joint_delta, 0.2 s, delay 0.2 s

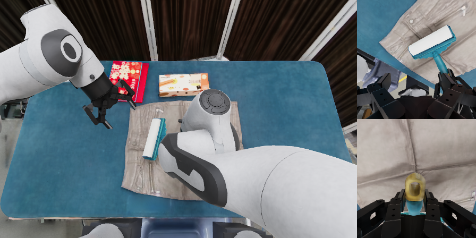R joints 8 -3 25 -154 21 155 66, 363 -13 130, 2 16 -99, -99 13 0, 29. L joints -12 -6 15 -133 -21 102 -80, 391 188 254, -36 -39 -85, 73 -68 0, 85. Camera 153 6 858, 37 1 -93, 4 -100 1

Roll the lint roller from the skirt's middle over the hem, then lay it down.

R488576471505536551326471 L520494517531527459518501
